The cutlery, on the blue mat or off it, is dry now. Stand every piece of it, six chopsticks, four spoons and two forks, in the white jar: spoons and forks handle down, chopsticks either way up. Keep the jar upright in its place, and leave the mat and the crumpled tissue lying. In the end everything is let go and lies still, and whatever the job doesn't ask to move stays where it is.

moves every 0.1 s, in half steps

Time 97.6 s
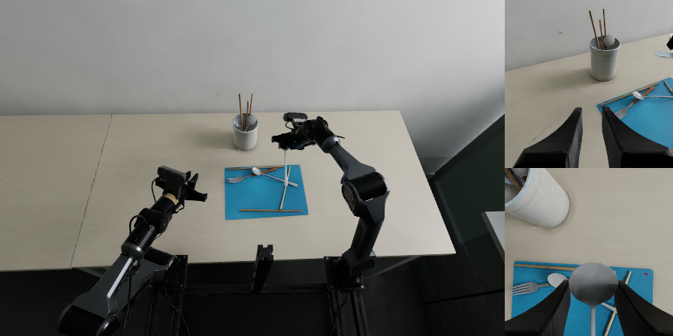C560 R535720403474590535596524510040 L456701358532541585594500465018

R435424576547482502490
R432424573547484502490
R429422568547484502490
R427418564549484504490
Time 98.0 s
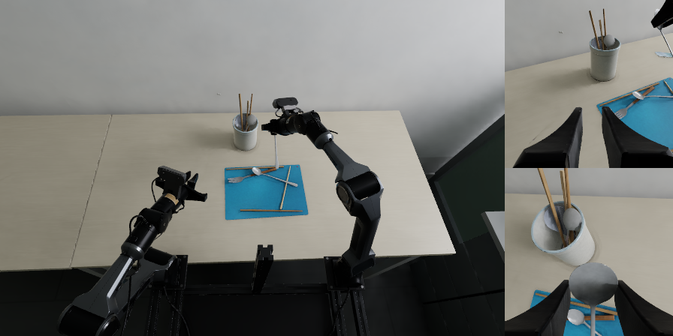C560 R524706414468578554594522525040 L456701358532541585594500465018

R425416560547484505490
R426416556547484505490
R427416554549486507490
R427418551549486507490
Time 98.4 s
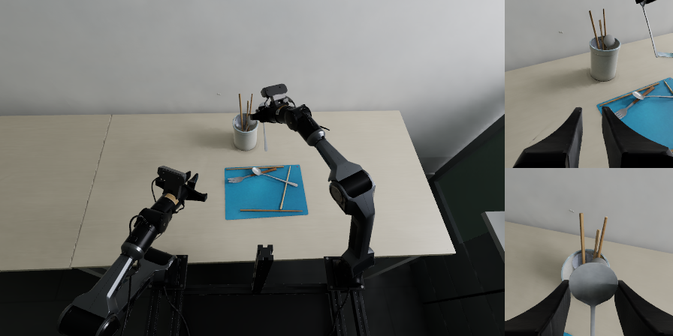C560 R512692422461562568591517537040 L456701358532541585594500465018

R429428555549488509490
R430438557551488511490
R437468567548492511490
R443494575545494511490
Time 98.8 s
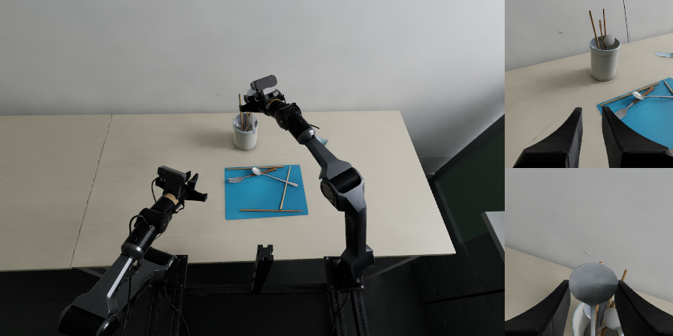C560 R502684430454544577588512545040 L456701358532541585594500465018

R459506562535496508490
R475536539522498505490
R487556523513498503490
R490568515507500504490
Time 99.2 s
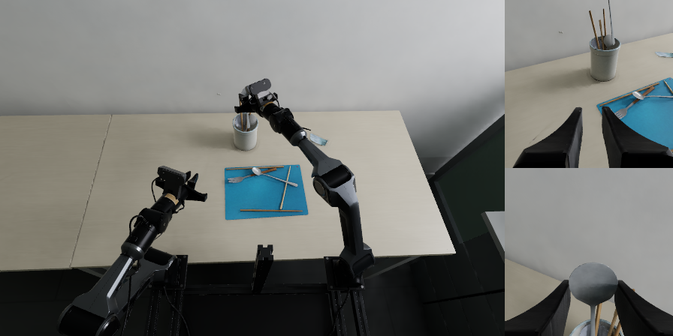C560 R498689437452532582587508549040 L456701358532541585594500465018

R492586509
R496594505
R497588503
R496562502
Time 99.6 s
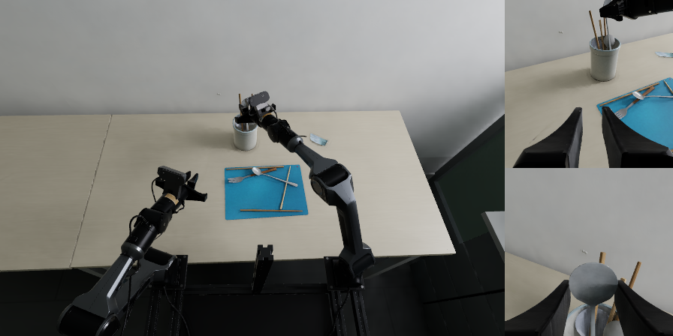C560 R497704437452533582587508548040 L456701358532541585594500465018

R497548500
R496540499505498504490
R496540499505498504490
R497540500
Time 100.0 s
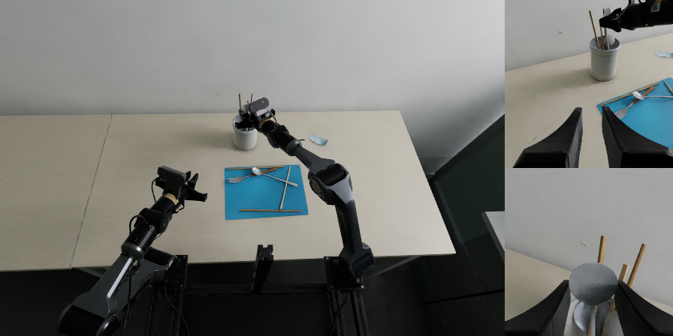C560 R497710437452532582587508549040 L456701358532541585594500465018

R499536502
R499530502
R500526500
R500524500
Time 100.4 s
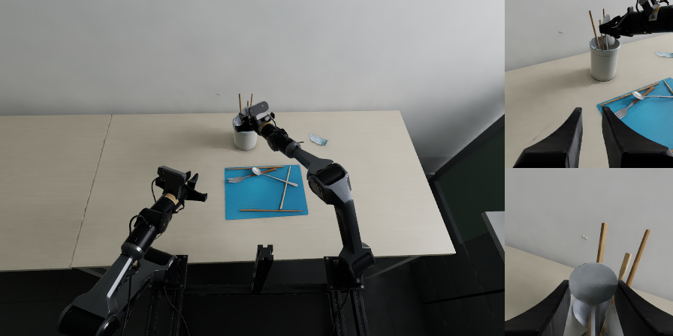C560 R497714437451532581587508549040 L456701358532541585594500465018

R500524500
R499524502
R500520503
R500514503
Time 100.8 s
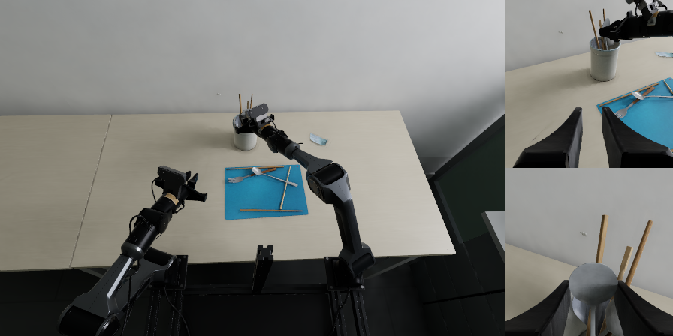C560 R497717437451532581587508549040 L456701358532541585594500465018

R502510501
R502508501
R502508501
R500506503
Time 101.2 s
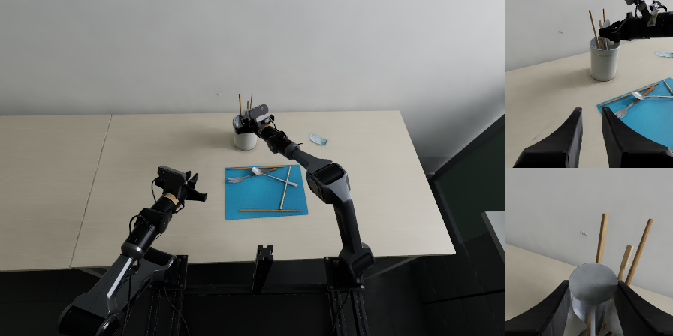C560 R497717436451531582587508549040 L456701358532541585594500465018

R500506503
R502506501
hold
hold
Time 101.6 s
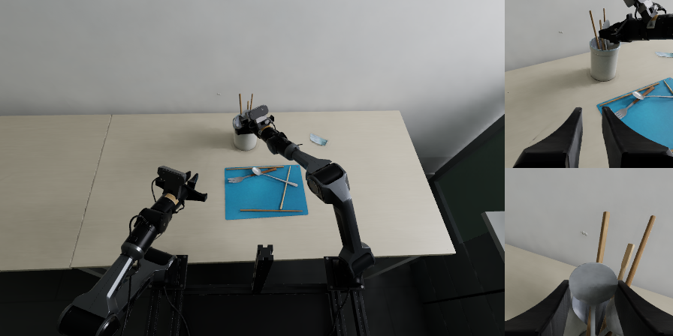C560 R497718437451530582587508549040 L456701358532541585594500465018

hold
hold
R500500500500500500514
R500500500500500500514
R507496488500500500512
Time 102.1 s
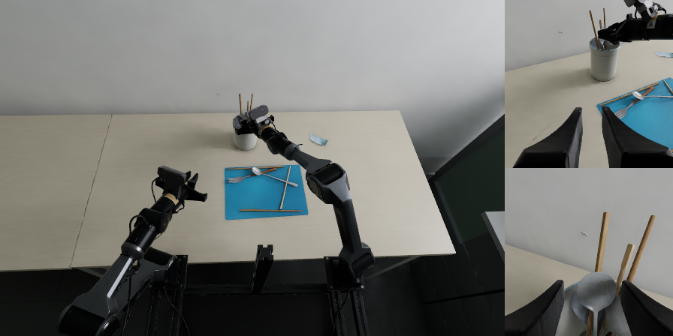C560 R497718436451530582587508549052 L456701358532541585594500465018

R515492476
R526488456496500492500
R532476446496498486500
R538474438491494477500
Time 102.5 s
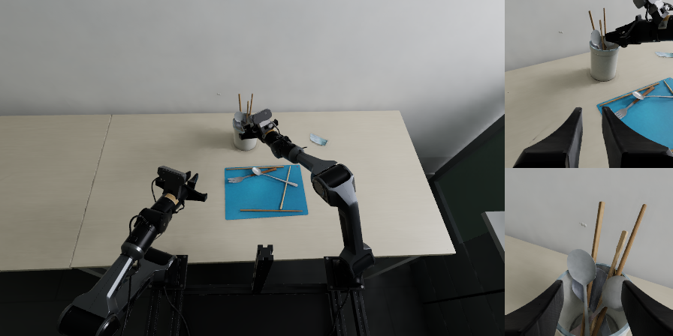C560 R501717430452534581587505549053 L456701358532541585594500465018

R541484431483492468500
R536504434478490461500
R531522440473488460500
R523536449473486460500
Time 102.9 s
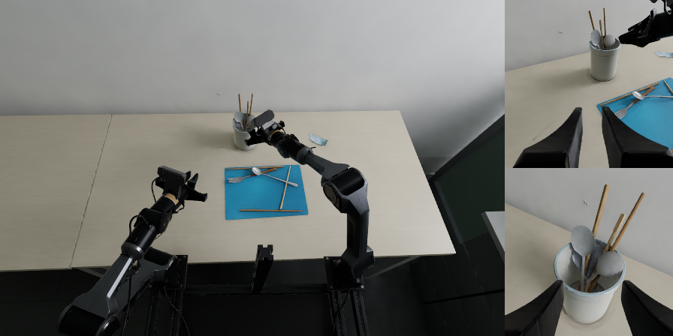C560 R507717420457551574584494554053 L456701358532541585594500465018

R515544450472484459500
R505544453471480463500
R501538457472480464500
R499536460474478466500
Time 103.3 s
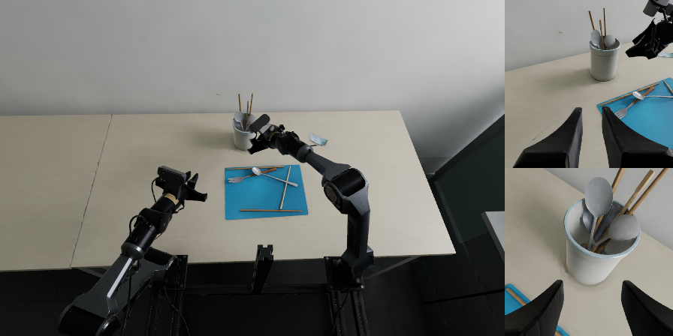C560 R509724414461568563577487562053 L456701358532541585594500465018

R497542459473478467500
R497548456471476466500
R498550455470474467500
R498546452469474469500
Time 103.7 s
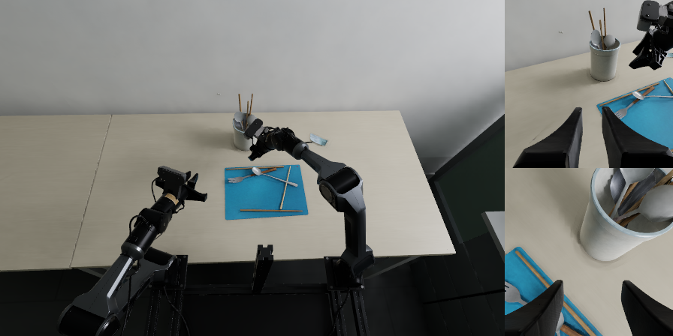C560 R509731408468583546565484574053 L456701358532541585594500465018

R498544449469474469500
R499540448469472472500
R500538446469472472500
R503536446468470473500
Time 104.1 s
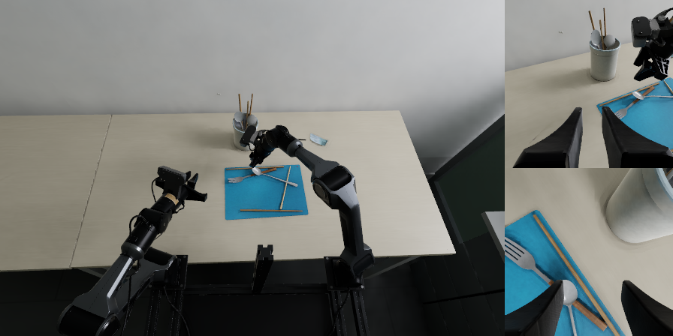C560 R509738401476593528551488585053 L456701358532541585594500465018

R505534447468472476500
R503524458476480483500
R503524468480486486500
R502524478485488490500
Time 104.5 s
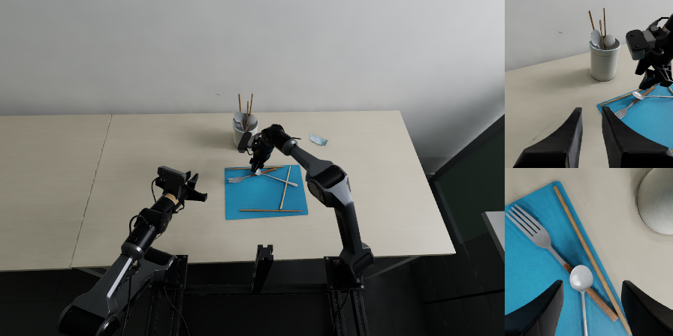C560 R509742396482597514540494591053 L456701358532541585594500465018

R502526481486490491500
R502522481489492491500
R503518484489494491500
R501516486489494491500
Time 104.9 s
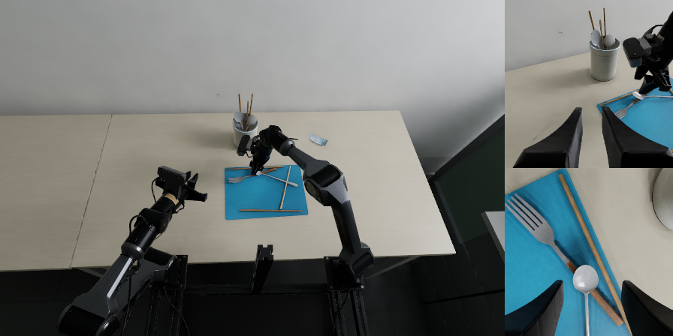C560 R509746395484598510537497593053 L456701358532541585594500465018

R501516486489492491500
R504516483489492491500
R504512485492494494500
R505504488494496495500
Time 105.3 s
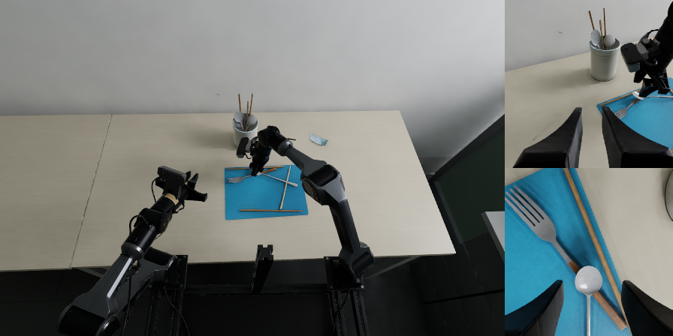C560 R509749394486599507534499594053 L456701358532541585594500465018

R503500490495498496500
R503498490495498496500
R503498490
R503498490
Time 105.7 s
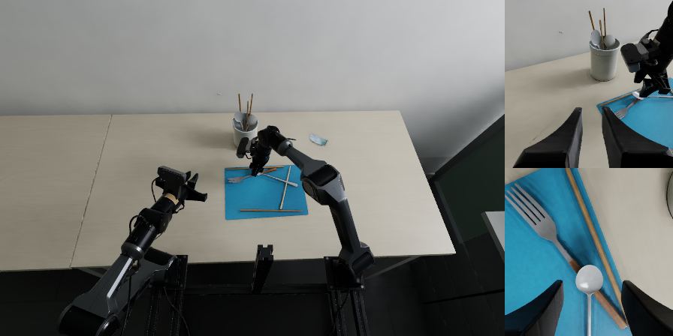C560 R509749394487599506534499594053 L456701358532541585594500465018

R501500493
R501500496
hold
hold
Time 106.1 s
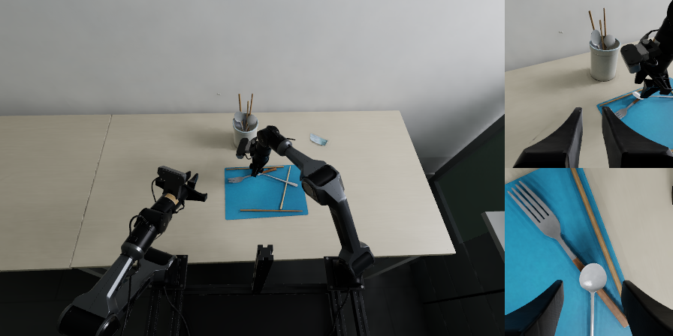C560 R509749393488599504533500594053 L456701358532541585594500465018

hold
hold
R500514503500500500493
R499524502500500500493
R499526504
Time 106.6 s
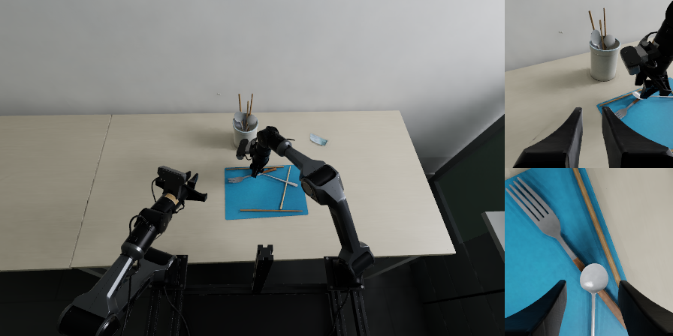C560 R510750393488599503533501594047 L456701358532541585594500465018

R500526503
R500526503
R500524503
R500524503
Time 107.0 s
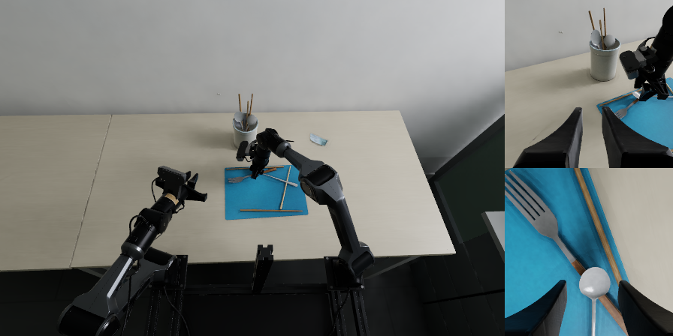C560 R510753393489599503533501594047 L456701358532541585594500465018

R500524503
R500524503
R500518503
R500512503
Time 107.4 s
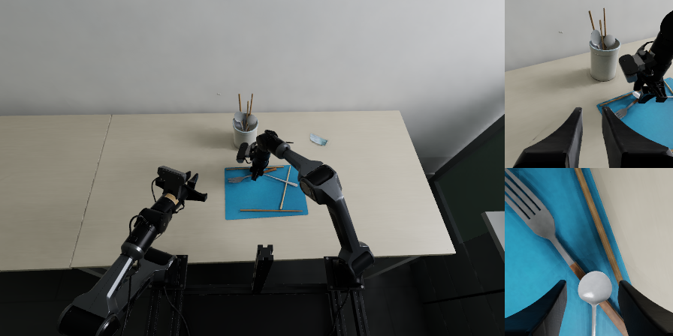C560 R510756393489599503533501594047 L456701358532541585594500465018

R500508503
R500506503
R500504503
hold
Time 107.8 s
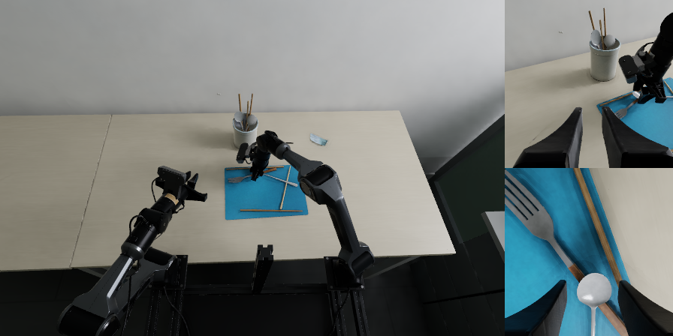C560 R510757393488599504533500594047 L456701358532541585594500465018

hold
R500502500500500500460
R500500500500500500460
R500500500500500500467
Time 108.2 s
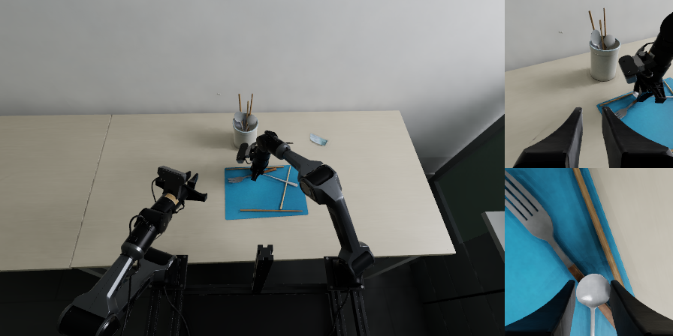C560 R510757393488599504533500594031 L456701358532541585594500465018

R500500500500500500469
R500480500500500500469
R500460500500500500469
R500418500505500504490
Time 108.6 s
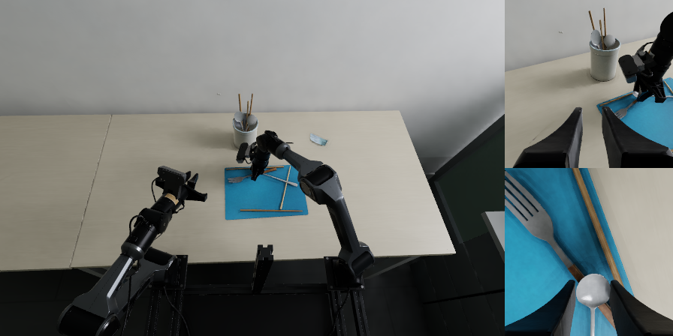C560 R510755393488599504533500594031 L456701358532541585594500465018

R499378502509500508490
R497396503509500508490
R497432503506500505490
R500468500
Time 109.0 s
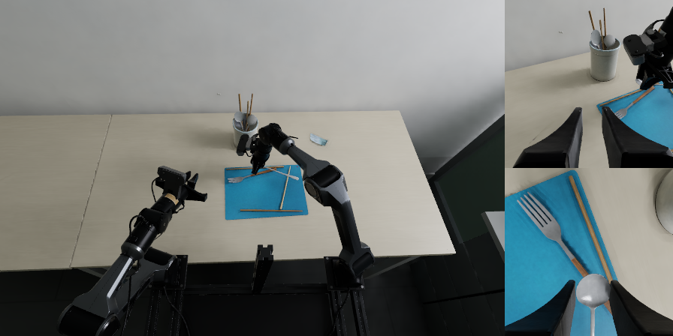C560 R509743394485598508532497595031 L456701358532541585594500465018

R501484496
R500484497
R500484497
R500484500
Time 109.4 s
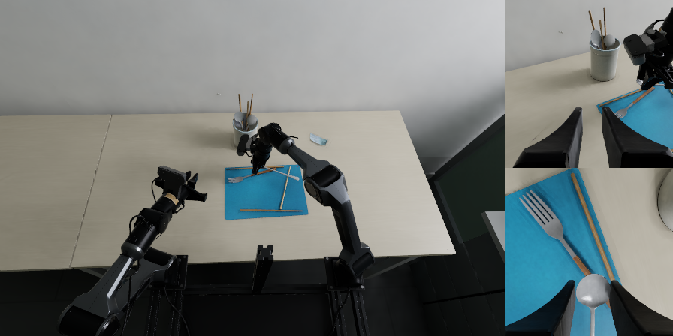C560 R509743393485599507532498595031 L456701358532541585594500465018

R499486502
R499490502
R500496500
hold
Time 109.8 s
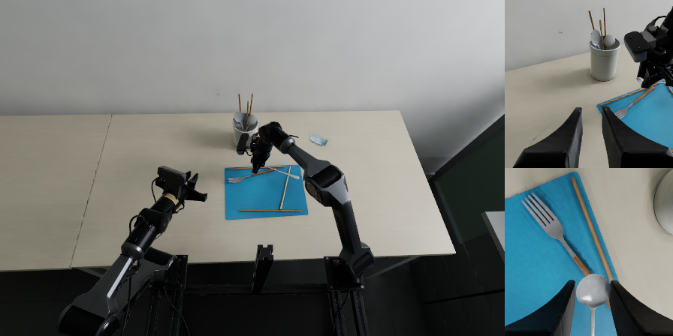C560 R509741393485599508532497595031 L456701358532541585594500465018

hold
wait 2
R496466507511508509490
R494432516520518516490
R490418531528524523490
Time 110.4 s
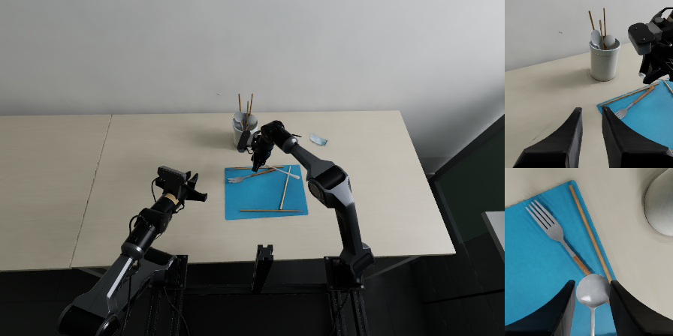C560 R509734394481597514537494593031 L456701358532541585594500465018

R485420547530528527490
R484432554530528527490
R489438558530530527490
R492438560528530528490
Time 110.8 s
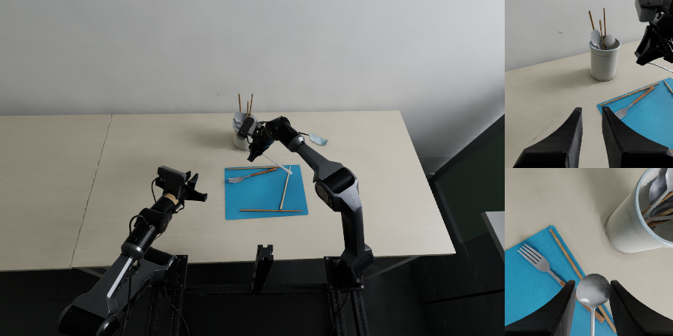C560 R505722401470590532552487584031 L456701358532541585594500465018

R493434562528528528490
R496428561530528530490
R497424560530526530490
R499420558530526533490
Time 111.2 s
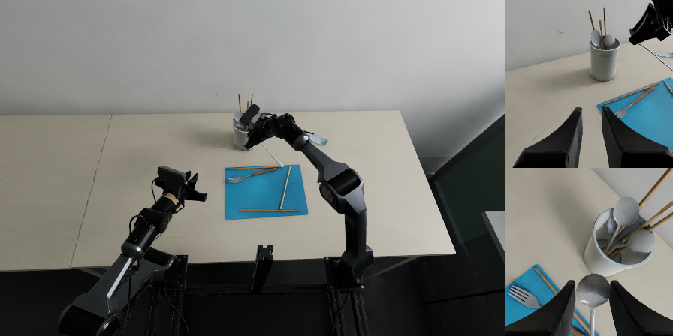C560 R504711410462578549566486574031 L456701358532541585594500465018

R501418555530524533490
R501416552529524534490
R502412551529522534490
R501412550528520536490
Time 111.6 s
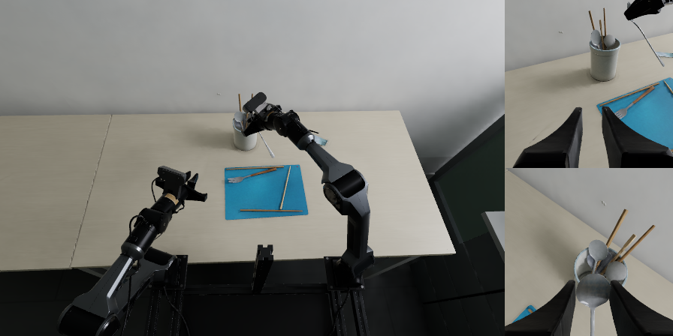C560 R503698417456563564577490563031 L456701358532541585594500465018

R502408548529520537490
R500406547531518538490
R499402548531516541490
R494410552531514541490
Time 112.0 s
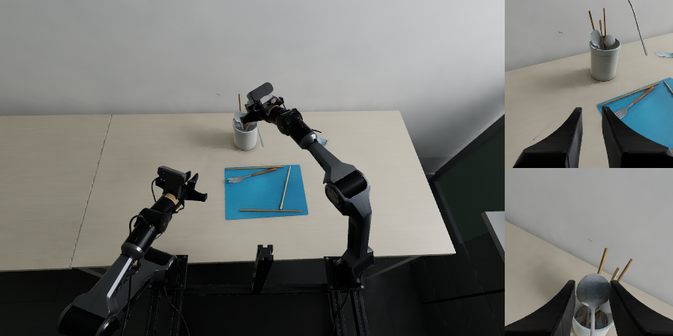C560 R502685424452545576584498554031 L456701358532541585594500465018

R488416555533512542490
R475450568528510541490
R465486577525508539490
R471506564517506530490
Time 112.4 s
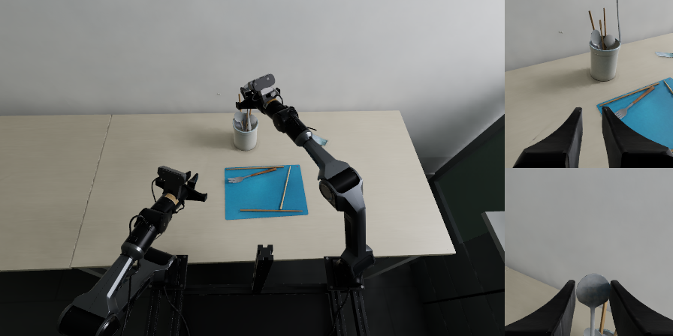C560 R498678434449523583586509550031 L456701358532541585594500465018

R482538544510504519490
R487556528508502509490
R491566521508500506490
R493582512505500504490
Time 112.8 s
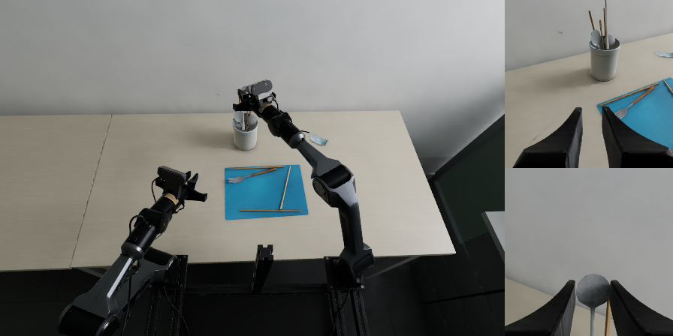C560 R496686438450518584586514549031 L456701358532541585594500465018

R493592505
R494588501
R496560502
R497548500506498499490
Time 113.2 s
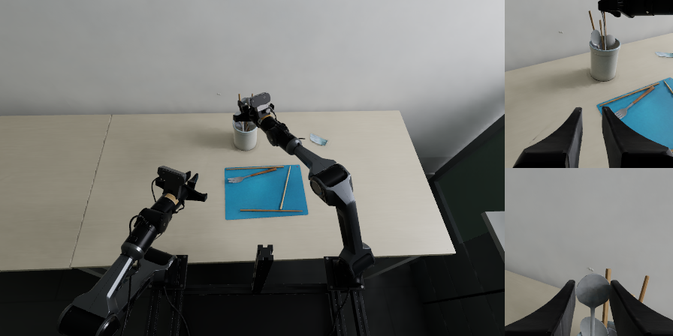C560 R495699438450519584586514549031 L456701358532541585594500465018

R497540500507498501490
R496540499506498502490
R496540499
R496536499
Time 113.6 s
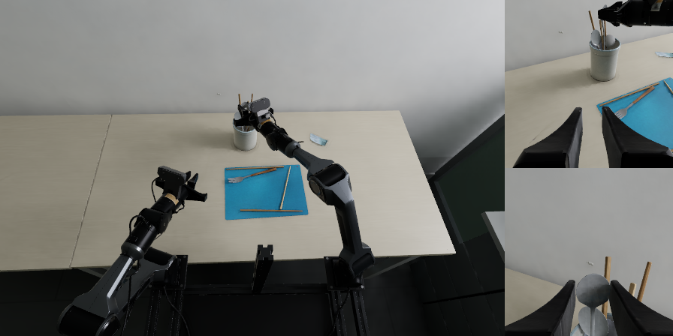C560 R495705437449518584586514549031 L456701358532541585594500465018

R497530500
R497526500
R497524500
R497526500
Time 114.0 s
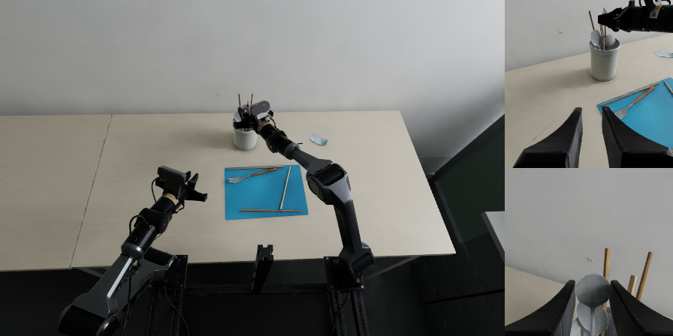C560 R495708437449518584586514549031 L456701358532541585594500465018

R497524500
R497520500
R497514500
R497510500
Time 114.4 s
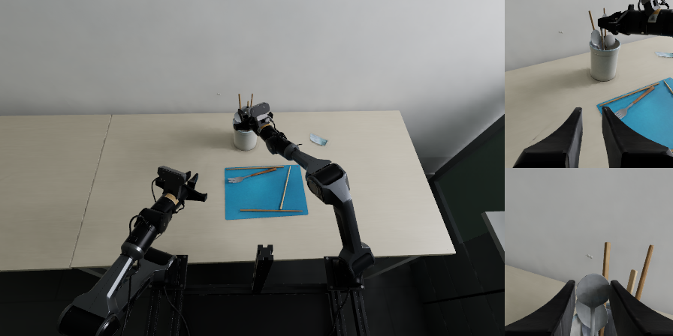C560 R495710437449518584586514549031 L456701358532541585594500465018

R497508500
R497508500
R498508499
R498506499
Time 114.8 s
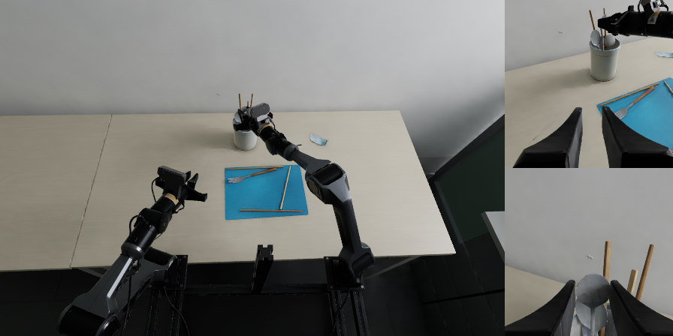C560 R495710437449516584586514549031 L456701358532541585594500465018

R498504499
hold
hold
hold
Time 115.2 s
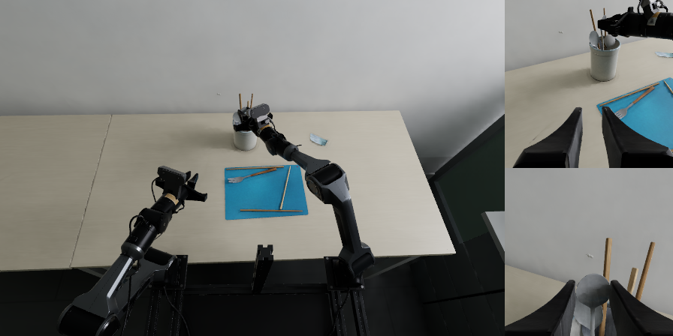C560 R495711437449517584586514549031 L456701358532541585594500465018

hold
R500498500500500500514
R500498500500500500514
R509494486500500500511
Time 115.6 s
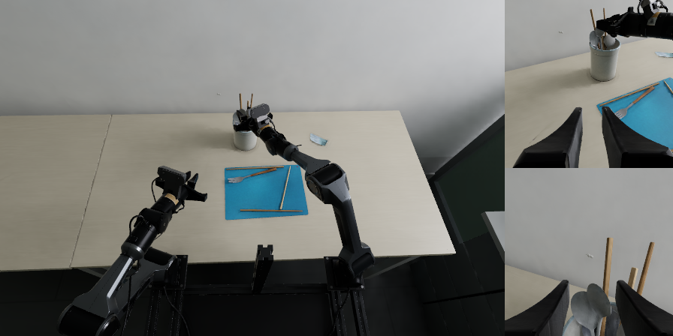C560 R495711437449517584586514549043 L456701358532541585594500465018

R517490473
R529484452499498489500
R538472438498498480500
R540474432494496469500
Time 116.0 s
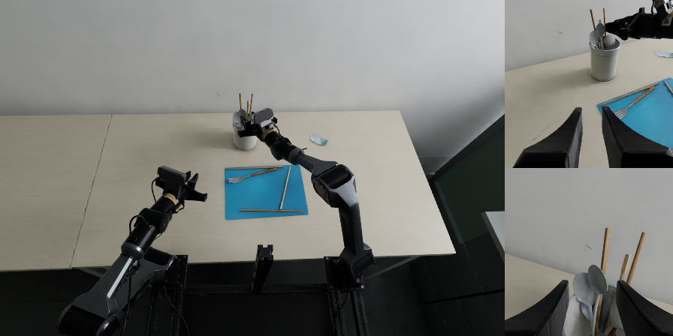C560 R500710429449521583586508550043 L456701358532541585594500465018

R540486432491494461500
R527512442486490455500
R515532450485486452500
R503544458484484450500
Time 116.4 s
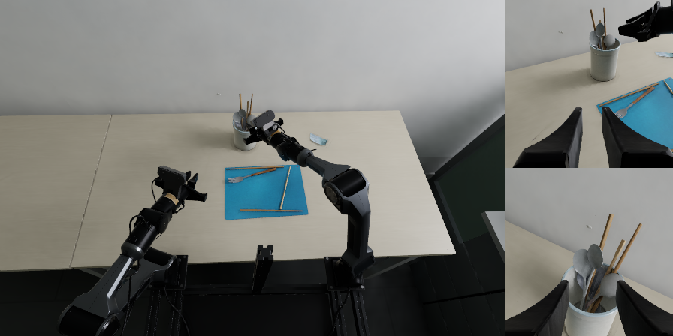C560 R504710421451535580584494554043 L456701358532541585594500465018

R495548459482482452500
R488548461484480453500
R485540467487478456500
R484538469486474457500
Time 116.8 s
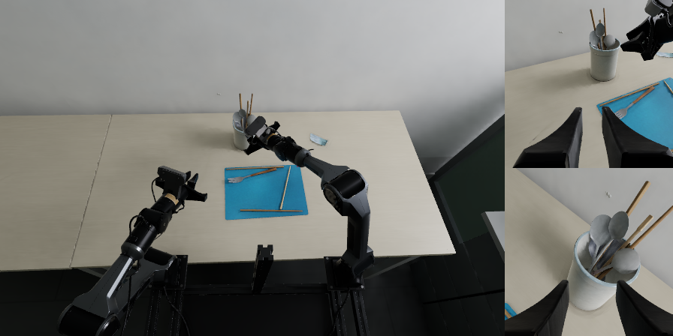C560 R503718415455555570571474566043 L456701358532541585594500465018

R484544469485474459500
R482550465482474459500
R484552463482474459500
R484550463483472458500
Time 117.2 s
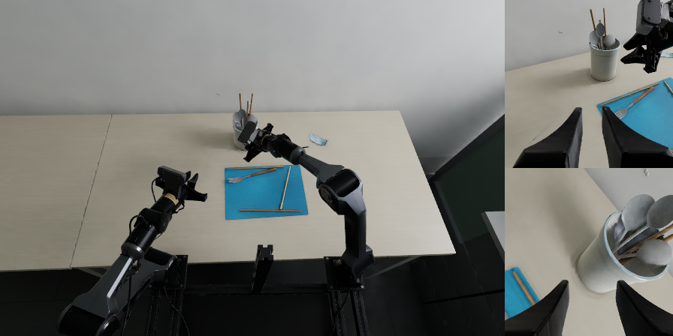C560 R501726410459570559554466577043 L456701358532541585594500465018

R486548463483470458500
R489546460482470459500
R492546460483468460500
R494544457482468462500
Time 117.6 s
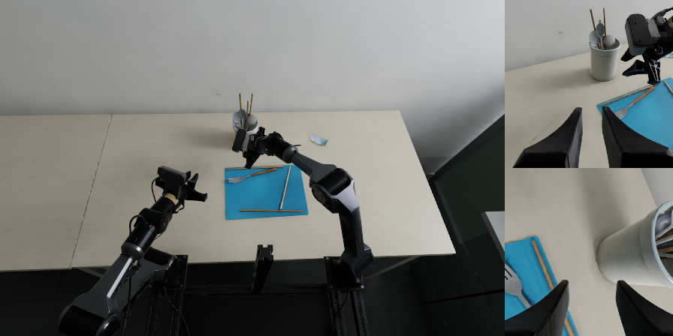C560 R499732405466581548535464586043 L456701358532541585594500465018

R496542455482468462500
R498538455479468462500
R500536453479466462500
R504534451481466464500
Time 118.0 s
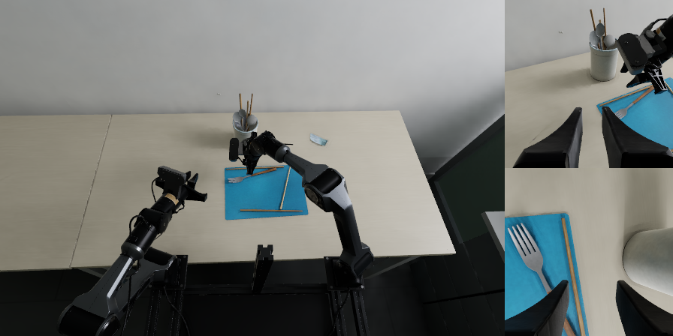C560 R498739399475590535511467594043 L456701358532541585594500465018

R505534450480464465500
R508534449478464467500
R508532452478466467500
R508522462482476475500
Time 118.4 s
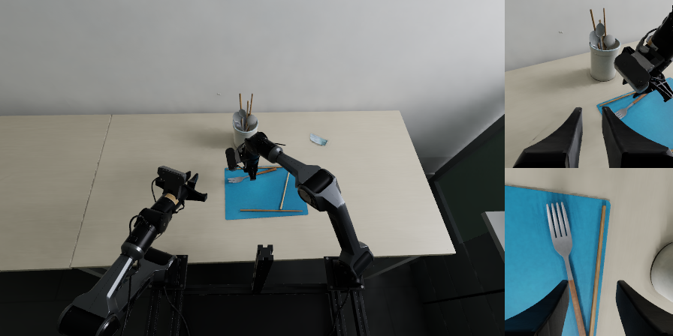C560 R499744392486597522487476596043 L456701358532541585594500465018

R506524471487484481500
R505524478489488485500
R506524484489488488500
R506522484489490488500
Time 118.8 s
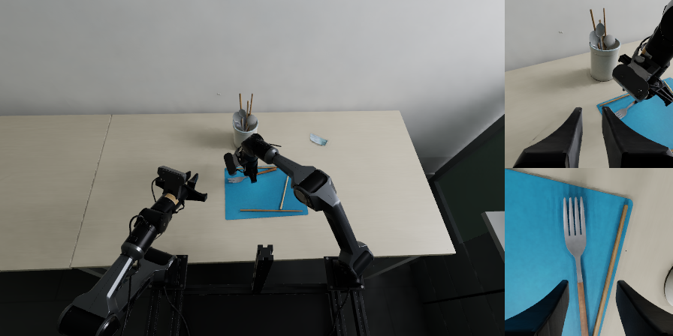C560 R499749390492598516476483596043 L456701358532541585594500465018

R506518484490492490500
R503516484489492491500
R503516484491492492500
R503516484492492491500
